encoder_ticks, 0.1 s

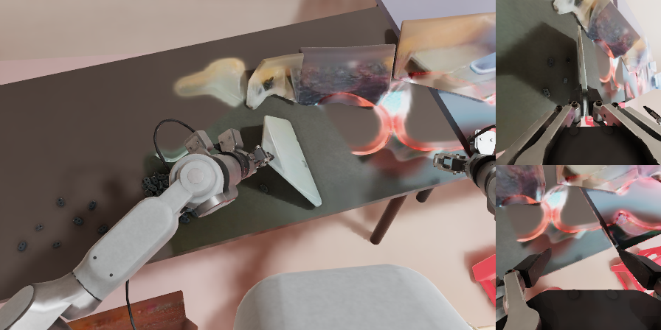R joints 12 7 -64 106 110 -20 36, 546 -444 131, 63 -13 -77, -20 -98 1, 100. L joints 20 -58 23 -100 -125 14 -51, 580 -24 128, 51 -52 -68, 15 -73 67, 5. Camera -8 69 1098, 51 -4 -86, -7 -100 0
2183,2125,1321,3256,3303,1817,2461,100,2273,1389,2307,914,631,2206,1466,5

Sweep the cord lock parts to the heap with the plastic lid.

2183,2125,1321,3256,3303,1817,2461,100,2275,1412,2303,902,619,2216,1461,0
